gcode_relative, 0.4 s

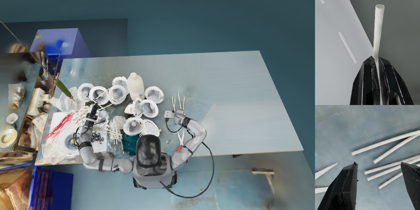R 314 -175 55, 20 -3 -98, 94 -27 20, 50. L 352 332 253, 93 -30 24, 35 44 -83, 4. Camera -129 -23 1151, 46 -2 -89, -4 -100 0

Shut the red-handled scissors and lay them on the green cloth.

T1 G91 G1 X-27.2 Y-6.3 Z0.9 A-4.5 B4.1 C15.3 S50.6
T2 G91 G1 X0.0 Y0.0 Z0.0 A0.0 B0.0 C0.0 S0.0
